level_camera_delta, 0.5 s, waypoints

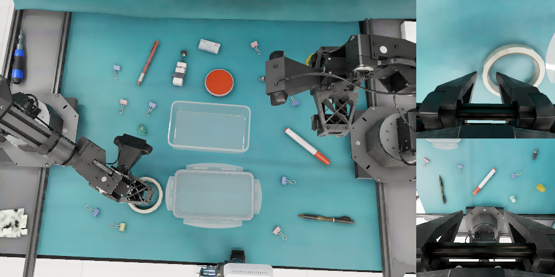R 208 657 225, 1 100 -1, 3 1 100, 64. L -210 951 94, -1 100 0, 95 1 -30, 31. Camera 969, 0 97 24, 100 0 0

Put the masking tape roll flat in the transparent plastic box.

R500500500 L498502500500499500501
